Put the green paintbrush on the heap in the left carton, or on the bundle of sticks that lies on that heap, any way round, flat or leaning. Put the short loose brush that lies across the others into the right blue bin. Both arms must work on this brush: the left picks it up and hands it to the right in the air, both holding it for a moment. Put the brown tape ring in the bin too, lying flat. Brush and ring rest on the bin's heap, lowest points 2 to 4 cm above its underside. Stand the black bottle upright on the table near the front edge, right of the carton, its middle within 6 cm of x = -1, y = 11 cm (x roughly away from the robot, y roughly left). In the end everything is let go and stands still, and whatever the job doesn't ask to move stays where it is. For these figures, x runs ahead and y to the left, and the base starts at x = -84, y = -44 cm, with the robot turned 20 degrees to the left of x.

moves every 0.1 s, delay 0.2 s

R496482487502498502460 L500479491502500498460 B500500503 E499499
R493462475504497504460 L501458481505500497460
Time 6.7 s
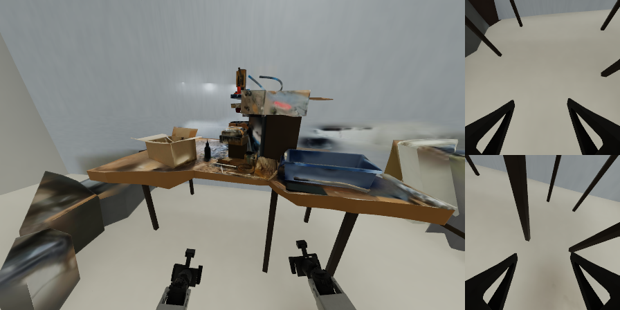C520 R585689363506560580599486503090e579662210 L442698357491564576599514500090e450663206 E500520

R491453465505496504460 L501446476506500496469
R495455464505497504477 L502451473505500496490
R495456465505497504493 L503452474505500496500
R493455466505497504500 L502451474505500496500
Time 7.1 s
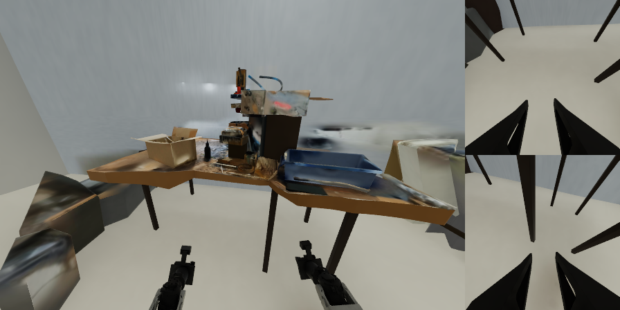C520 R581675354499557582599491507036e579662202 L442681351493558581599510501043e450662200 E500520

R491454469504496503500 L503450477505501496500
R493453471504497503500 L502449478505500497500
R494450476504497503500 L503449480504500497500
R493449479503498503500e509497492 L505448482503500497500
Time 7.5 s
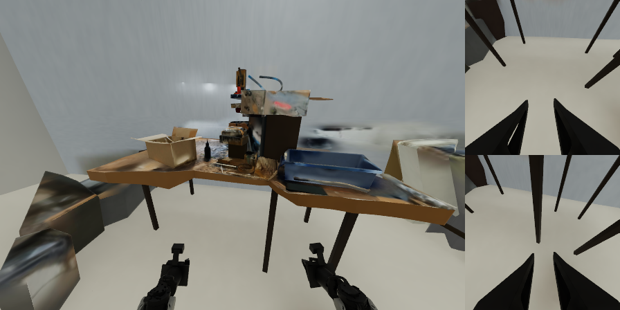C520 R578658341493552585599496511032e581660191 L442661343496552585600505501043e451661192 E500520

R493447484503498502500 L505447486503501498500
R495445487503499500500 L505445488503501498500e412485506
R496441491503498499500e608469521 L503444492e384476518
R493433491e615461535 L504438492500501501500e377468531
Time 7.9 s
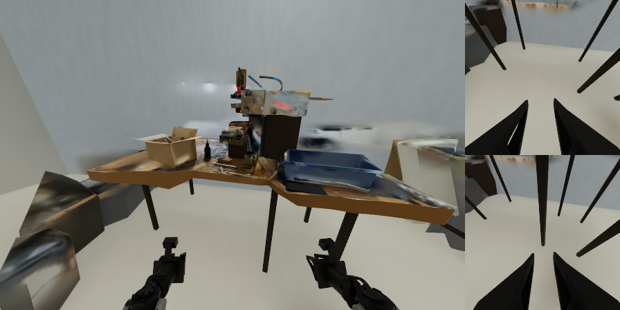C520 R576639333488548587599501513032e588659188 L444641336499547588600499502043e448661190 E500520

R491422492e617453551 L509425492e375461548
R491430494e604454548 L509435491e388460544
R490423494500498498500e604447561 L510427491498502502500e389453557
R487417492499497498500e598442571 L511419492497502503500e394448569
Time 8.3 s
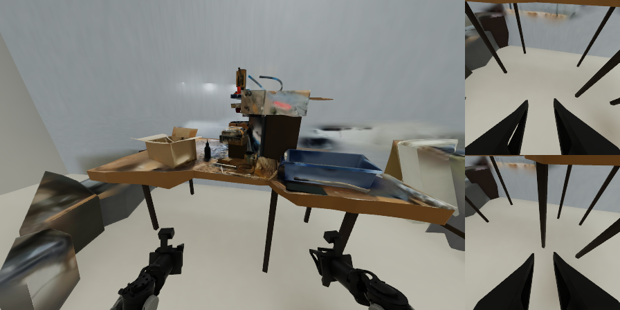C520 R575628332488547587599502513032e609653193 L444629336499545589600497503043e427657195 E500520

R490430493499497497500e586444562 L510433492497502503500e406448560
R488422492500497497500e570440561 L510424493498503504500e435452558
R486418491500497497500e555436558 L510419493500505504500e449446551
R489434493500497497500e546432536 L508436495499503504500e472452531
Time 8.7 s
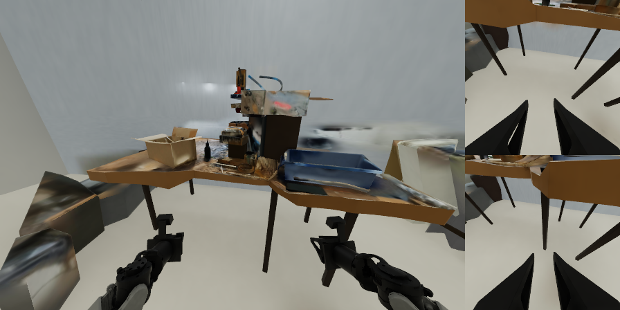C520 R573613332486548587599503514032e627643206 L446614336499545589600496503043e408649206 E500520

R489435494502497497500e534436531 L505442498502503503500e484456519
R495459497e527441510 L504470499498500502500
R492456497501498499500 L507464499500503501500
R495470497 L505472499498500501500
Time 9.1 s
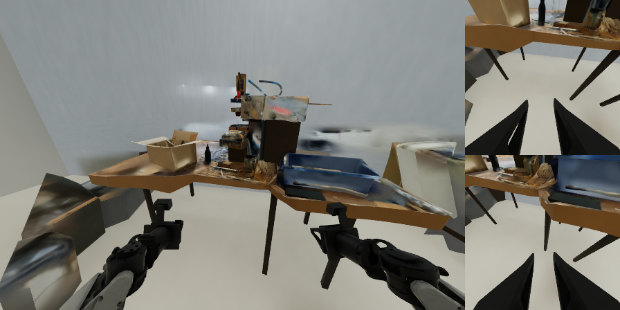C519 R572595336484548586598500518032e645628224 L452595341502544590600498499043e400638224 E500520

R489459496501498501500e517447510 L505462500500503501500
R493468497e525439503 L504470499497500501500
R490458495501497499500e524437512 L506462500500503501500
R498464498502499498500 L504470499498500502500
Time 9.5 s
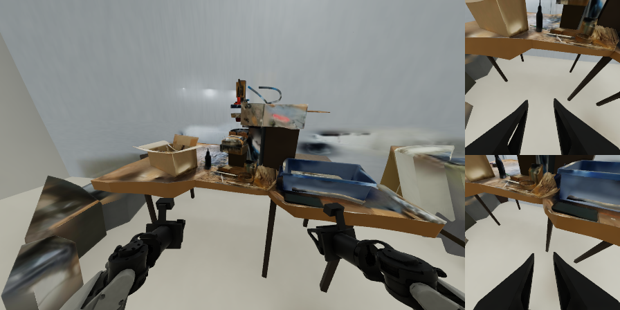C520 R569596332483549586598502518032e647623223 L454594342505544590600498495043e398637226 E500520

R491454496502497500500 L507463500500503501500
R492472495e515447503 L504472499499501501500
R495482498e518442497 L503484498497499501500
R496468498501499499500e516443506 L504472499499501501500
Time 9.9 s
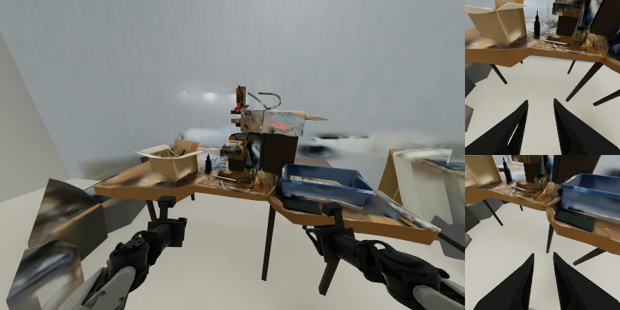C520 R564595331479548585597501524032e654616227 L453594340505544590600498495043e398637224 E500520

R497472496 L507477498497501501500
R490457497501497500500 L504461501500503501500
R493469497e506458504 L503470500498500502500
R488459495501497500500e506455512 L505461500500503501500
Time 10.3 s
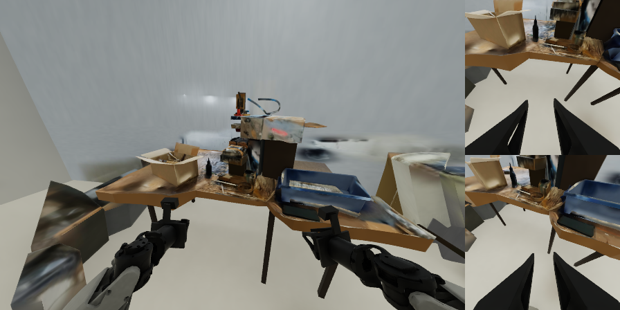C520 R563597330478548585597500525032e659610228 L456597341506545589600498494043e399638226 E500520

R495467497 L504471499498500501500
R490454496502498500500 L506462500500503501500
R493469497 L504471499498500502500
R494480498e504471501 L503484498
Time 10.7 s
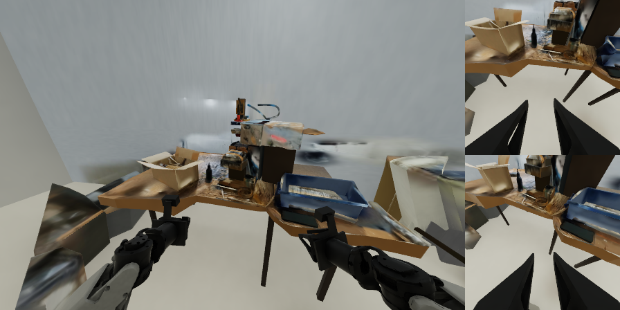C520 R554595329475548584596499528032e655605231 L452593342508545589600498492043e393635228 E500520

R500490500e506478500 L501494498
R502495498e504490502 L504500497e499497500
R502496500e502500505 L502500498e496502503
R501498500e502503506 L501501498e495504503
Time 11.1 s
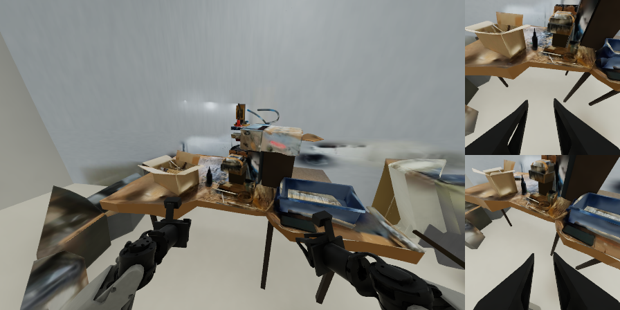C520 R556597325472547584595500531032e660605229 L456595339506545589600499494043e398636224 E500520

Re501505505 L501501498e495504503
Re501505505 Le495504504
Re501505505 Le496504504
Re501505505 Le496505504
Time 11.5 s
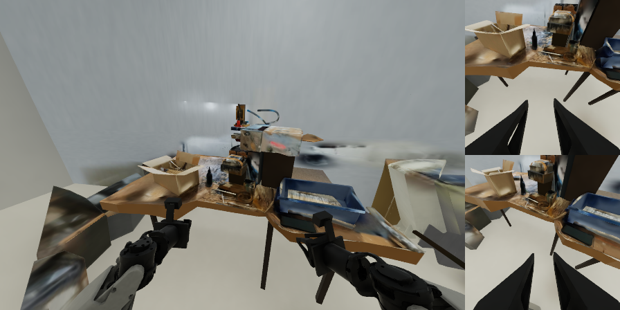C520 R556597325473547584595500531032e660605229 L456596339506546589600499494043e398636223 E500520

Re500506505 Le496505504
Re500507505 Le496505504
Re500507505 Le496505504
B505501499
B510502499
B515503498
B518504498
B519504498
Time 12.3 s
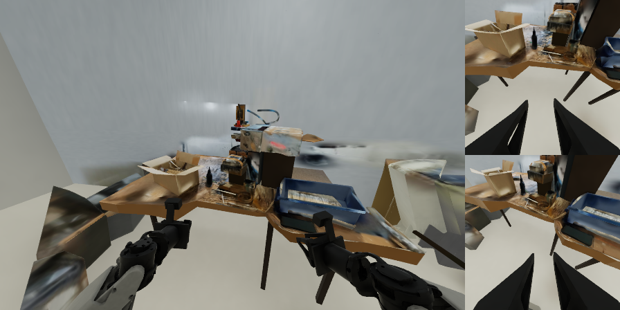C519 R557599329474547584596500529032e660607230 L457598343508546588600499492043e398638229 E500520

B519504498
B519504498
B519505498
B519505498
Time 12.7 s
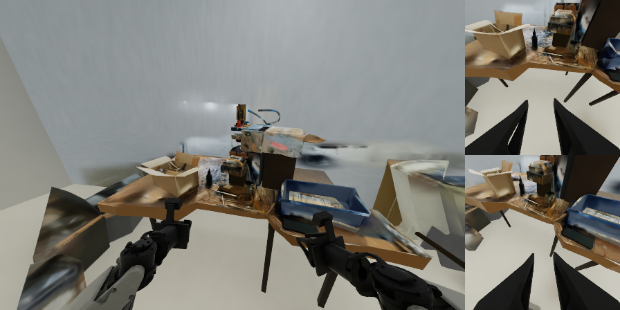C519 R555599329475547584596500529032e658607231 L456598344508546588600499492043e396638230 E500520

B519505498
B519505498
B519505497
B520505497
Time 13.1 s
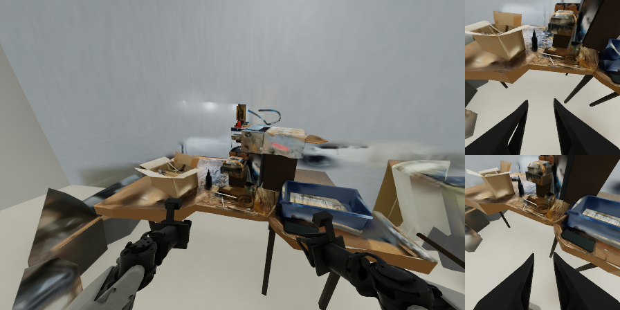C520 R555603328474547584596500529032e657610229 L455601342508546588600499492043e395641228 E500520

B520505497
B520505498
B519505498
B519505498
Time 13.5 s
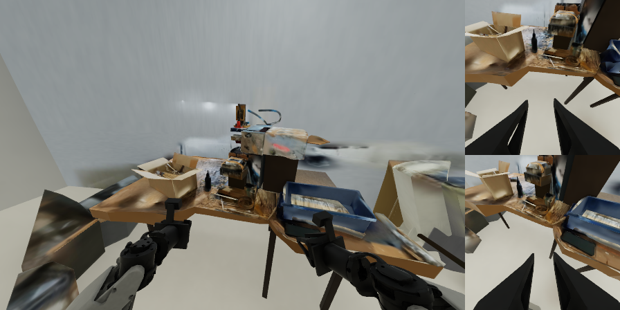C520 R555601327474547584596500529032e658608229 L456600342508546588600499492043e396639227 E500520

B519505498
B519505498
B519505497
B519505497
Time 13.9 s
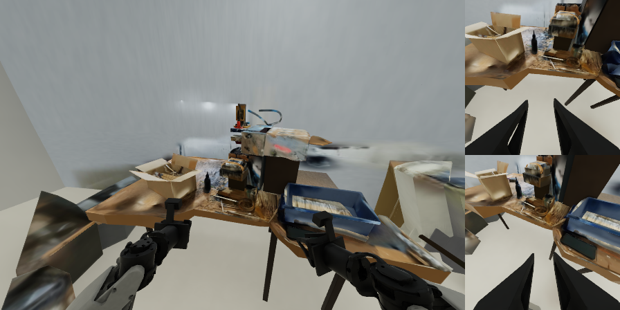C520 R552601331474547584595500530032e655608233 L452600345507546588600499492043e393640230 E500520

B519504498
B519504498
B520504498
B520505498
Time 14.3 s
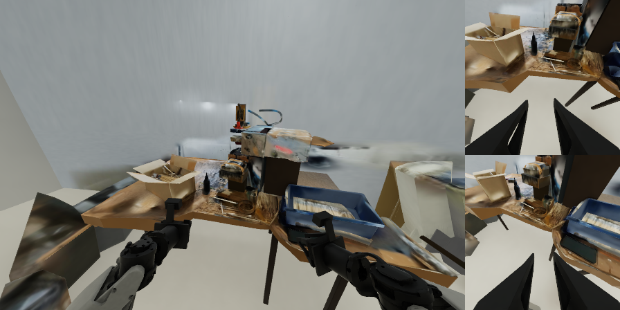C519 R556599328474547584595500530032e660606230 L457598342507546588600499492043e398638227 E500520

B520505497
B519505497
B519505498
B519505498
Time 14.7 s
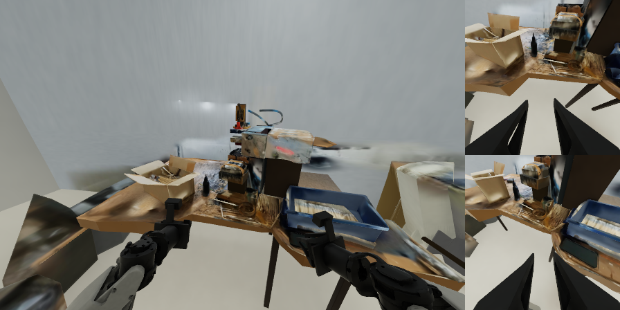C520 R556599329473547584595500530032e659606232 L456598343507546588600499493043e397638228 E500520

B519505498
B519505498
B519505497
B519505497
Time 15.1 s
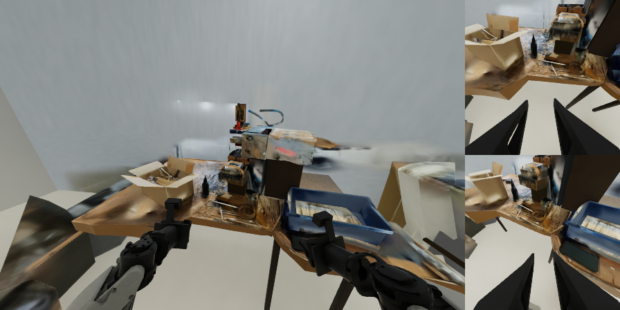C519 R558599329474547584595500530032e661607231 L459598343507546588600499493043e400638228 E500520

B520505498
B520505498
B520505498
B519505497
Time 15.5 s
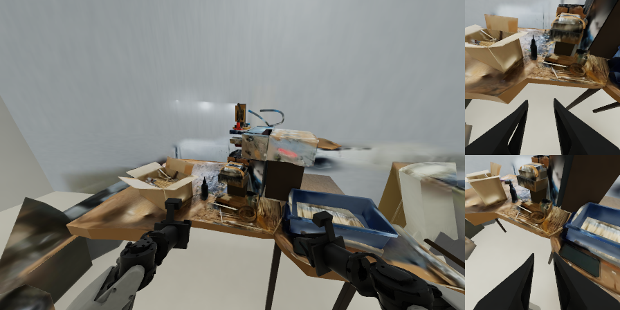C520 R555600329473547584595500531032e660608232 L456599342506546588600499494043e398639227 E500520

B519505497
B519505498
B519505498
B519505498
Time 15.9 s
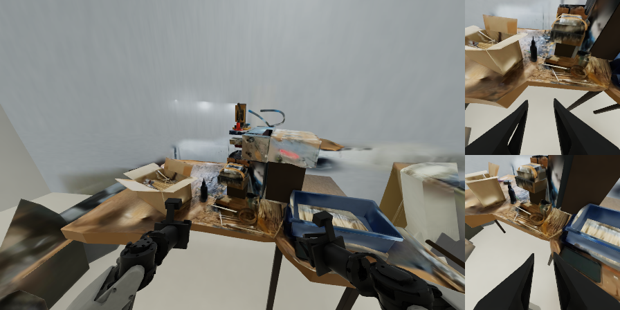C519 R554596329473547584595500530032e658603232 L454595343507546588600499493043e396634228 E500520

B519505498
B519504497
B519504497
B520505498
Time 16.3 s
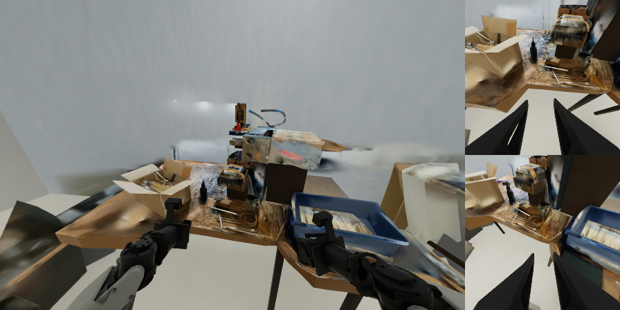C519 R556596328474547584596500529032e658604229 L456595342508546588600499492043e396635228 E500520

B520505498
B520505498
B519505497
B519505498
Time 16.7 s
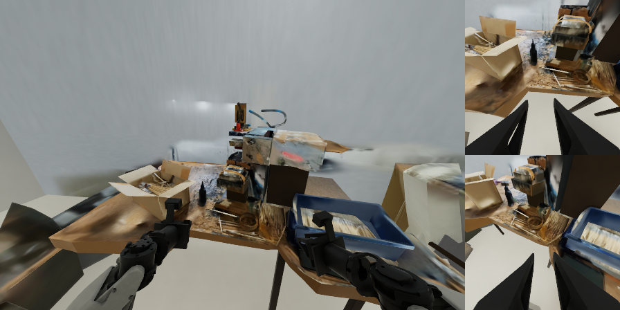C519 R557599328475547584596500529032e659607230 L457598343508546588600499492043e397638229 E500520

B519505498
B519505498
B519505497
B519505497
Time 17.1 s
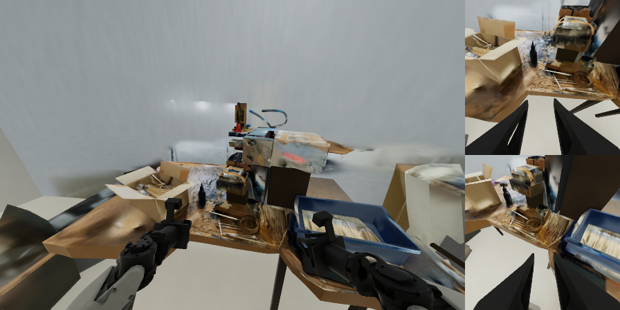C519 R557599330473547584595500530032e661607233 L458598344507546588600499493043e399638229 E500520

B519505497
B519505498
B519505498
B519505498
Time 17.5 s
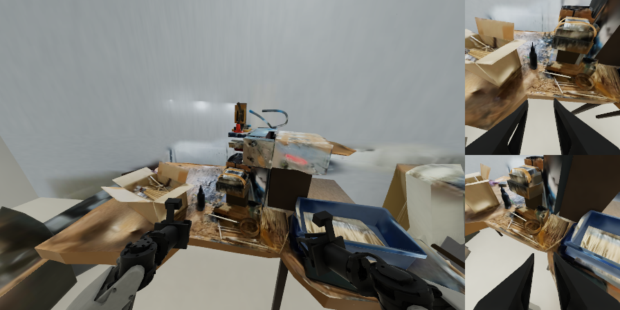C520 R556601328474547584596500529032e659608230 L457600342507546588600499492043e397639228 E500520

B520505498
B520505498
B520505498
B519505498
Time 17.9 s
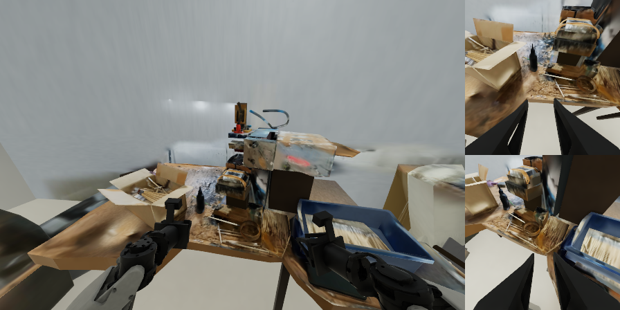C519 R556598328474547584596500529032e659605229 L457597342508546588600499492043e397637228 E500520

B519505497
B519504497
B519504497
B519505498
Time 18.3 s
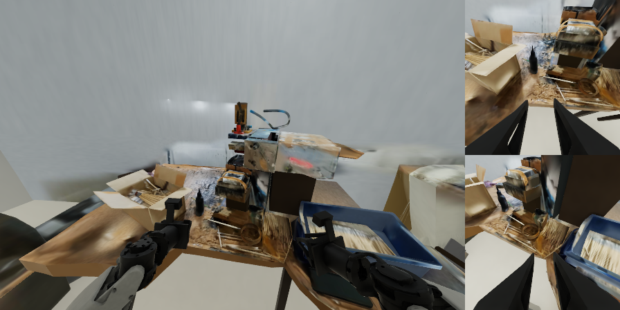C520 R556600327475547585596500528032e658607228 L457599343508546588600499491043e396639229 E500520

B519505498
B519505498
B519505498
B519505498
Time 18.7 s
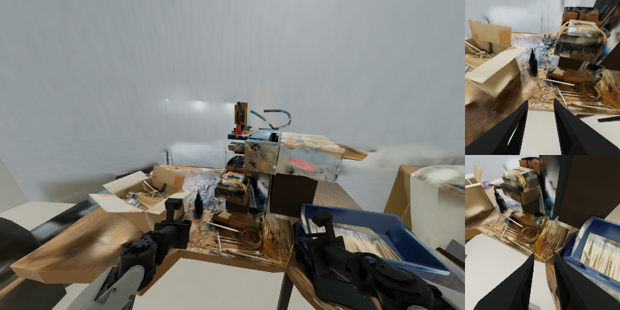C520 R557600328474547584596500529032e659608229 L457599342508546588600499492043e398639228 E500520

B519505498
B520505498
B520505497
B520505497
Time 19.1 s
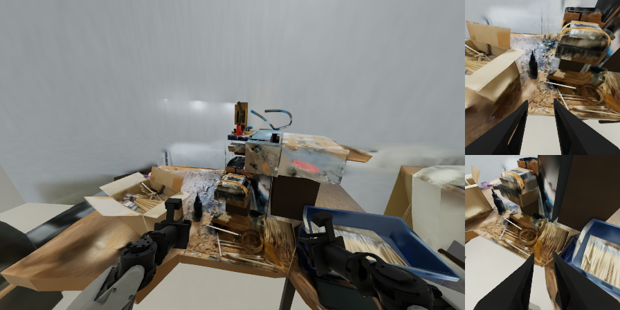C519 R553599329474547584596500530032e656606231 L453598343507546588600499492043e394637228 E500520

B519505497
B514504498
B509503499
B505502500
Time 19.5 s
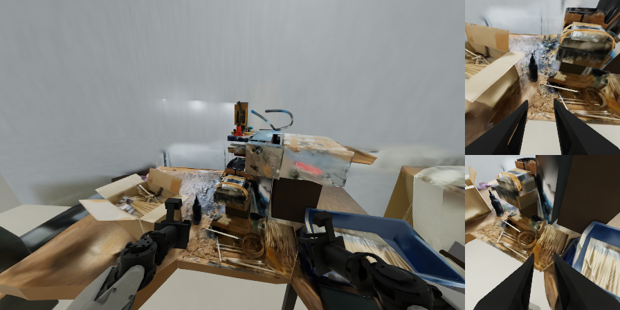C519 R558600331473547584595500531032e663608234 L458599343506546588600499494043e401639227 E500520

hold
hold
hold
hold
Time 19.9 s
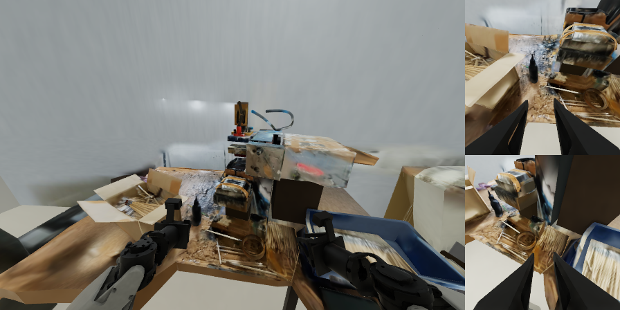C519 R558600330473547584595500531032e662608233 L458599342506546588600499494043e401639227 E500520

R488503508503499501540 L501487500
R476509515506498502540 L500476500
R468510518505498504540 L500468500e498470503
R480499512504499503525e475514499 L500475500
R481496513505499503513e475511497 L500474500
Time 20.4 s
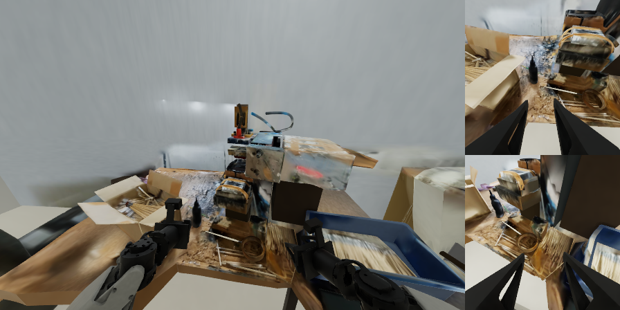C519 R550606326473543586595499531071e653612224 L457596338508547588600499491043e396636224 E500520

R476504516506499503500 L500471500
R468516516504498504500 L500465500
R481504512503500503500 L499473500
R482500513504500503500e477492495 L499473500
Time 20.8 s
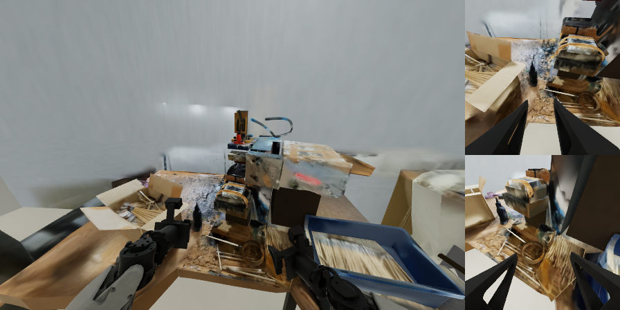C520 R540616336469535588594499534089e645624228 L457596340508546588600499491043e397636226 E500520

R476502516506499502500e473495497 L500469500e500470500
R469509517505498503500 L501466500
R477507508501498503500 L501475500
R482500513504499503500 L500487500
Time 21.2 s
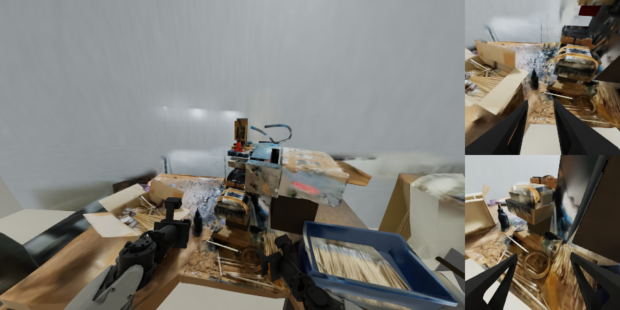C520 R533635343466526591594499535089e637638230 L457601342507546589600499492043e398641228 E500520

R478500518507499502500e477514511 L501494500e498497502
R469509520507499503500e470523514 Le497503503
R476508511504499503500e478520510 Le497505504
R478506511504498502500e481517511 Le497505504
